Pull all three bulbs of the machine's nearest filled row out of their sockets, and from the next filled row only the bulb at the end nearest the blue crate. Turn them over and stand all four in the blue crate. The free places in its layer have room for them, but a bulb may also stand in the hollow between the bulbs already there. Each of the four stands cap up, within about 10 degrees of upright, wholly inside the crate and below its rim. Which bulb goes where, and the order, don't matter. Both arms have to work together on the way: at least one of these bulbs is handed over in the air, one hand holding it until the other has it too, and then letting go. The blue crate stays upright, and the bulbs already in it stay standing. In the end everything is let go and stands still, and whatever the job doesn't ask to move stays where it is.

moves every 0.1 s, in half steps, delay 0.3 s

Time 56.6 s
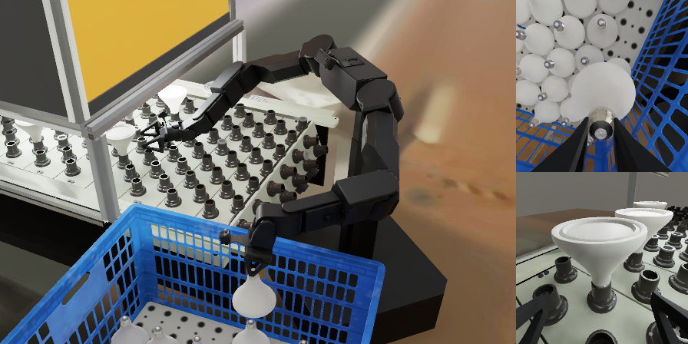C534 R391765691403510476476502597098e480722753 L496759512478597496502505600024e581707538

R500498487 L505500498
R500498487 L503498499
R500496489
R499498497
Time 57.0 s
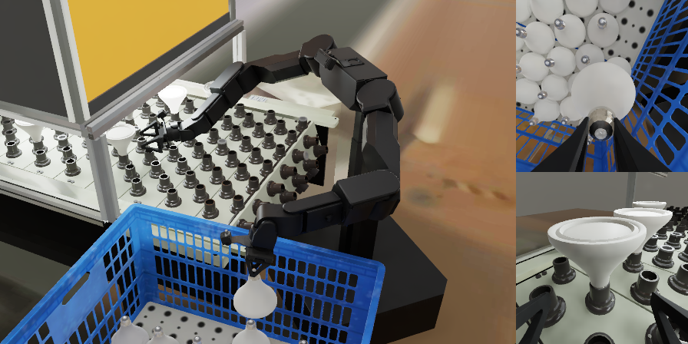C534 R390766692403510476476501597098e479722752 L497759511478597495501505600024e582707538

hold
hold
hold
hold
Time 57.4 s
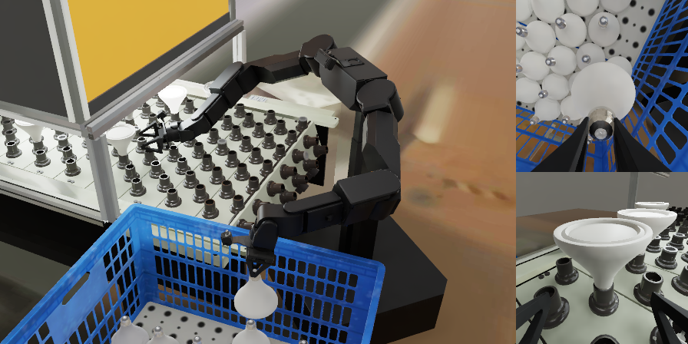C534 R390765690404510476476501597098e479722752 L497759511478597495501505600024e582706537

L497504501499502502500e500498500
L495514502497508501500e496496501
L493530502493514502500e491490501
L493548502491518501500e485486501
L503564499488520498500e482484502
L512574496489522496500e480482501
L525578496491526495500e480482501
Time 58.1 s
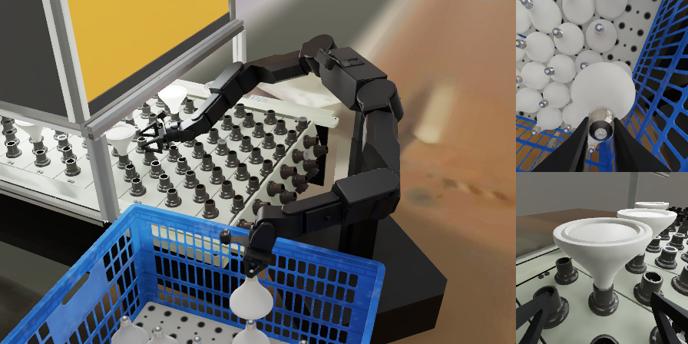C534 R390765690404510476476501597098e479722752 L495762513474596495509508599024e581705538

L536578494495528496500e480480503
L549576494498526493500e482482504
L561572490500522489500e482484502
L565562492503520491500e484486503
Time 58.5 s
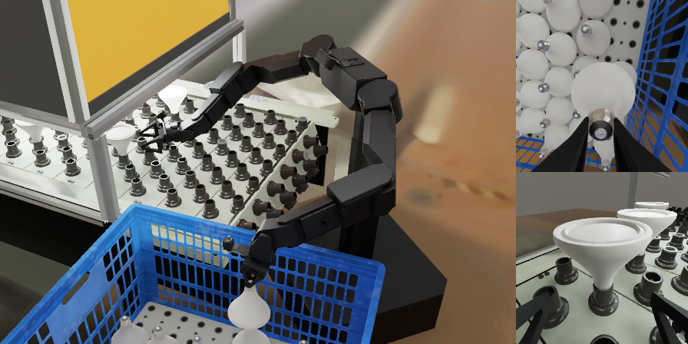C534 R390765690404510476476501597098e479722752 L495776517471596496530513595024e577701538

L565552490503516491500e486486503
L562540487503512491500e489488502
L552528485501508492500e493492502
L532516482500502494500e496496501
